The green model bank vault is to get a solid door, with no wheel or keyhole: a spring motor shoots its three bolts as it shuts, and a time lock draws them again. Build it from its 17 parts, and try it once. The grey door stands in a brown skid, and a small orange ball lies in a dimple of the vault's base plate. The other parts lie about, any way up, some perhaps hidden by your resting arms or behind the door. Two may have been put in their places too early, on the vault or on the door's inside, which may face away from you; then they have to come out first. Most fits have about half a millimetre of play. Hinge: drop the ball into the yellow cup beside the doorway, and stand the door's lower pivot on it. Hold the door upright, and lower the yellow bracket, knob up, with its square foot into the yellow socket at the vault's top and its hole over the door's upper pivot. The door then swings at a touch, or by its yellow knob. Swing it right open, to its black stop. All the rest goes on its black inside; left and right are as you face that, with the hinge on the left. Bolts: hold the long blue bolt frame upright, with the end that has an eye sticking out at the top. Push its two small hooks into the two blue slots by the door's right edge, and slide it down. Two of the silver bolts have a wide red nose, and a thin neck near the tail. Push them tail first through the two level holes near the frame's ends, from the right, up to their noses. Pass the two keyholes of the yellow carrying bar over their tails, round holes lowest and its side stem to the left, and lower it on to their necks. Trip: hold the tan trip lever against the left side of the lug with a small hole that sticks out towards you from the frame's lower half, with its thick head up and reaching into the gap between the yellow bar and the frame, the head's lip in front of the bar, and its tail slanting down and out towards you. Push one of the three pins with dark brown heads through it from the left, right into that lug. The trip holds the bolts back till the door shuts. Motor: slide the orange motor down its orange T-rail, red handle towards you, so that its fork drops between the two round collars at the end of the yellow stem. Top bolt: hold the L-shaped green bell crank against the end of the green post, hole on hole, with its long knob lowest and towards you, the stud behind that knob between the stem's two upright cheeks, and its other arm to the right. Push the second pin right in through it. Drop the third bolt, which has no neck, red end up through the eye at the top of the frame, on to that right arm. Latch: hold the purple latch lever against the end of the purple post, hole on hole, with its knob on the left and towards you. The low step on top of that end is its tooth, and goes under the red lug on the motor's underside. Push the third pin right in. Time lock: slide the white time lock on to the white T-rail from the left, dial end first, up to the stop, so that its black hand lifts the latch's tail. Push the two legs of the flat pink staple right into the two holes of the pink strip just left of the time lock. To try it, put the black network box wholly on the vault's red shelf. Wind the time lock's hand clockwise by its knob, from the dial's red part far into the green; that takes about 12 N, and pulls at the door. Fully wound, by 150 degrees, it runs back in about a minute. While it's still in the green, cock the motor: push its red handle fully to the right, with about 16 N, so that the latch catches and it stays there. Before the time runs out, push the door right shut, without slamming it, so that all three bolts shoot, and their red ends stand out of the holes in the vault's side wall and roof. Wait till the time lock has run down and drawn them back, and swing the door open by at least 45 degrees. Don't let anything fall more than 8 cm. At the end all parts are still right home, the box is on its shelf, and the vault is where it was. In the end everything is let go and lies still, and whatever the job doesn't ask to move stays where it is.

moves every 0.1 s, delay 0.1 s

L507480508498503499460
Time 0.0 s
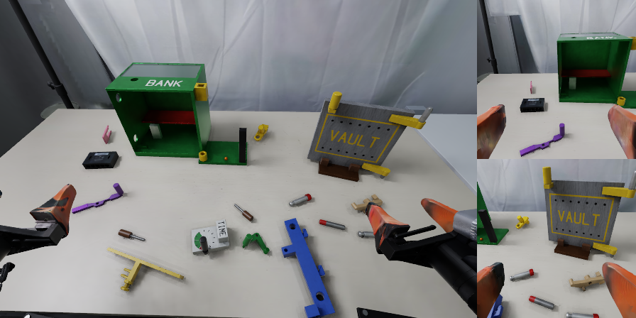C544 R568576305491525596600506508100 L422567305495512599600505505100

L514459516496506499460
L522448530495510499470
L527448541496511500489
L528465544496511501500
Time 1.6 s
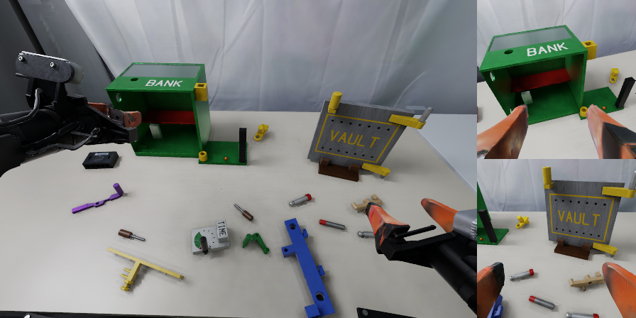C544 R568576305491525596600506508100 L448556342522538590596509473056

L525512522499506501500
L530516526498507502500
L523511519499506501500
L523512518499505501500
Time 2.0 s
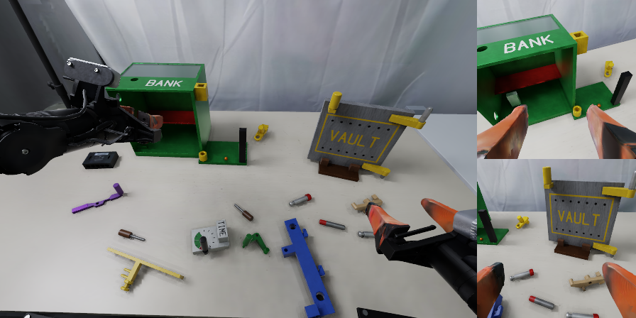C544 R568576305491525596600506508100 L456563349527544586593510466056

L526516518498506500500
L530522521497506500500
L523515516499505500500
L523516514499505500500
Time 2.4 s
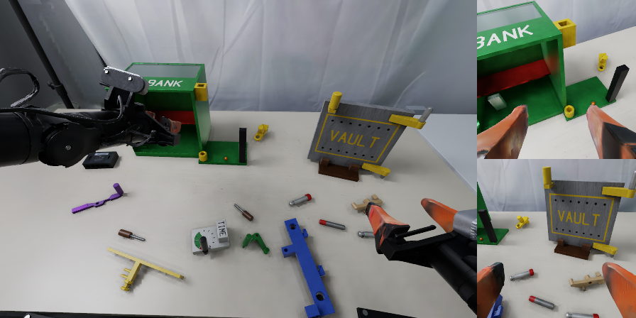C544 R568576305491525596600506508100 L463571355530549582591510460056

L525519514498505499500
L529525516497506499500
L522518512499504499500
L522519511499504499500
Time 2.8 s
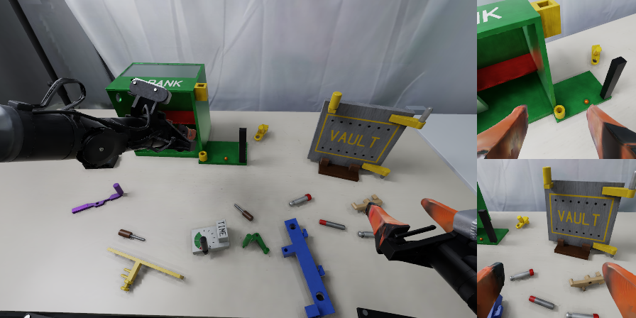C544 R568576305491525596600506508100 L469578358533552579589509456056

L524523511498504499500
L527528512497505499500
L521520509498504499500
L520521508498503498500
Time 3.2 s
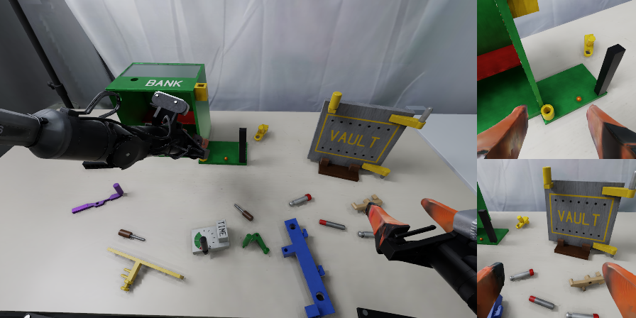C544 R568576305491525596600506508100 L476589361536557574587508452056

L522525508498503498500
L524529508497504498500
L520522506498503498500
L516518506498501497500
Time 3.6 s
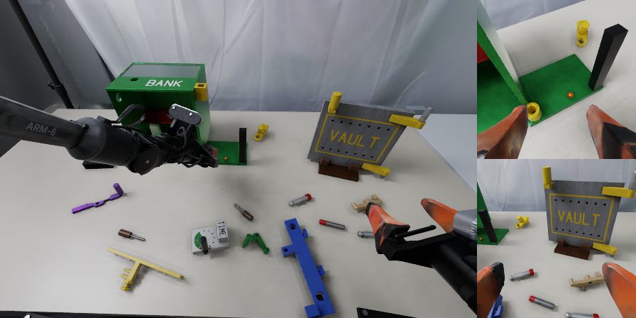C544 R568576305491525596600506508100 L481598363538560570586506449056

L515515506499501497500
L514515506499501497500
L512513505499500497500
L511510504
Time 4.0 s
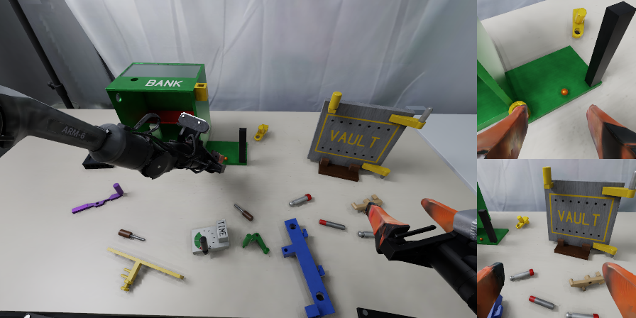C544 R568576305491525596600506508100 L484605364539562568585504448056

L510507504
L509505504500500497500
L508504504
L508504504
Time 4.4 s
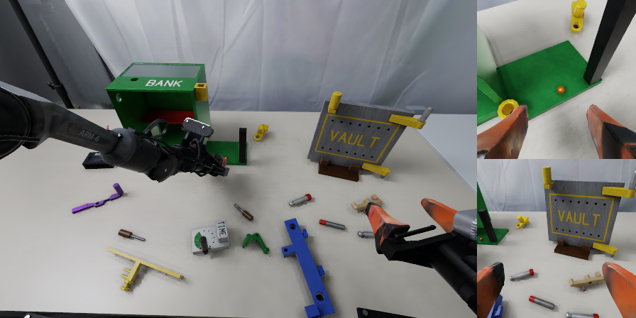C544 R568576305491525596600506508100 L485608365539563567586502448056

L509505503500501498500
L508502503
L507499502
L505498501
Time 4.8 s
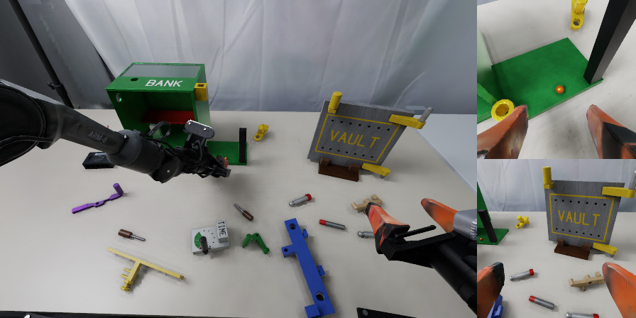C544 R568576305491525596600506508100 L486610365540563567586501448056

L505498501
L505498501
L505498501
L505498501
L505498501
L504498501
L502498501
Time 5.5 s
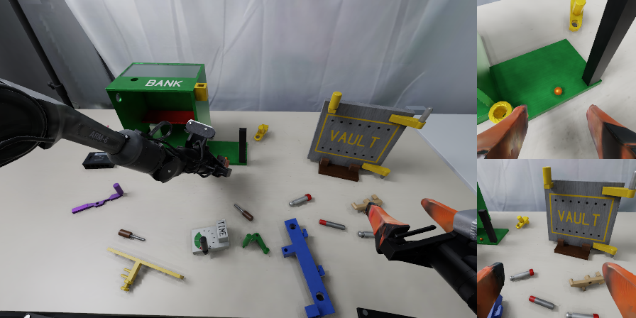C544 R568576305491525596600506508100 L487609366540562567585501448056

L501499500
hold
hold
L504504506500500500472
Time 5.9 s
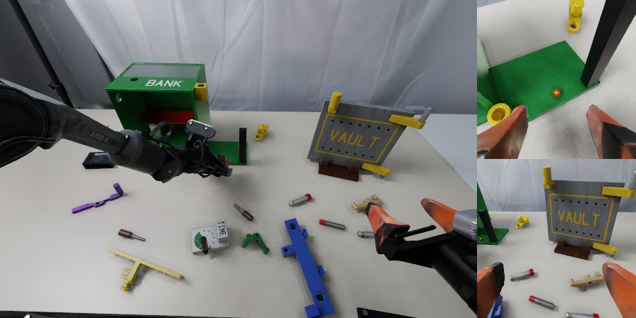C544 R568576305491525596600506508100 L487609366541562567585501448056

L507508512501500500472
L510511515501500499485
L509511514
L507508513
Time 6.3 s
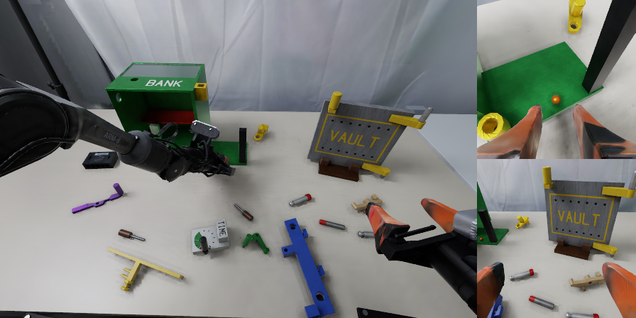C544 R568576305491525596600506508100 L490613370541562567585500447028

L504504509
L504503507
L504503506
L504504507
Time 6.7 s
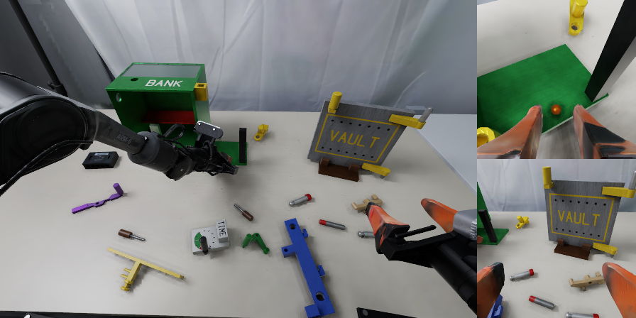C544 R568576305491525596600506508100 L492614372542561567585500447028

L503504507
L502505506
L502506506
L501505503
